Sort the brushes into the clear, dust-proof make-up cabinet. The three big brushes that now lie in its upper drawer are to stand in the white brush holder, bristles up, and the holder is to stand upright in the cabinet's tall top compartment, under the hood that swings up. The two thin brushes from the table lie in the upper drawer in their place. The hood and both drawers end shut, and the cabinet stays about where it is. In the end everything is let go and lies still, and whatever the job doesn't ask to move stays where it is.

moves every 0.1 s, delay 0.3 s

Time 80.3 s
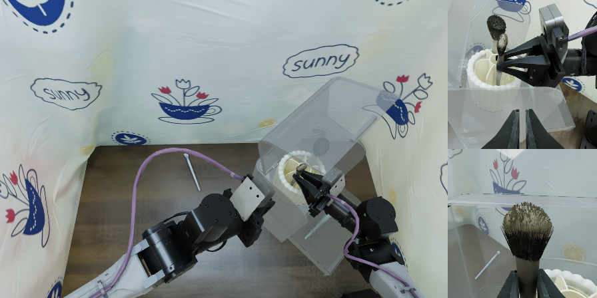C563 R546663313429504570570492571014 L526648290581540544555478419005

R500511500 L488534494506516509521
R500513500 L487536495506516509512
R500512500 L490526495505513506500
R508504492 L489530496504512506500
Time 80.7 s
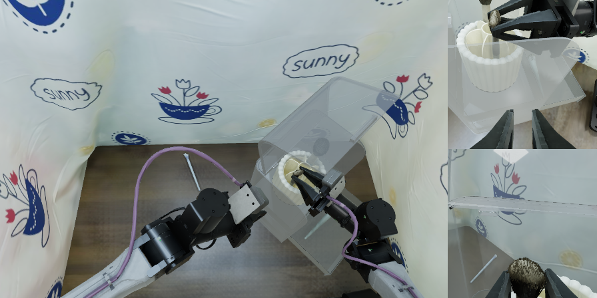C563 R546662313429500570570488571025 L523661289581549533545485412020

R515497485 L488534497503512506500
R521493478 L484541498502512508500
R517497482 L488532499502510506500
R515504481494499500505 L488534498502510506500
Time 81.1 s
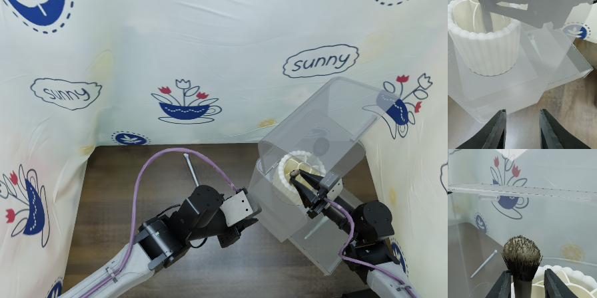C563 R547664312429502571570488570025 L519670289580554526536491407026

R516510480491499500505 L486536498502510506500
R522509476490500500500 L482543500501510507500
R516509480491499501500 L486535499501509505500
R510516486486500502500 L486534499501509504500
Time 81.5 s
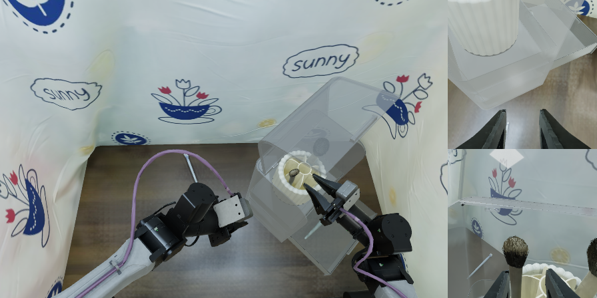C563 R553659307431498573572485568028 L514680289578559521530494405026

R507520491483501503500 L485533499501509504500
R510520493480504504500 L481539500501509505500
R509513495485504504500 L485532499500508504500
R509509496485505505500 L484533498500508504500
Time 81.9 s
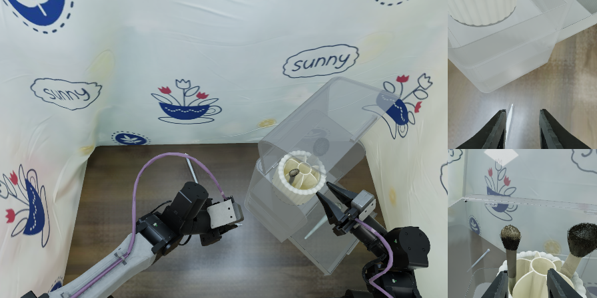C563 R559659301434500575574487566029 L508692290575564516524496403026

R509507497485507505500 L483533498501509503500
R512505498484509505500 L479540499500509505500
R511503498487508504500 L484534497499508504500
R512505498487509505500 L485533497500508503500
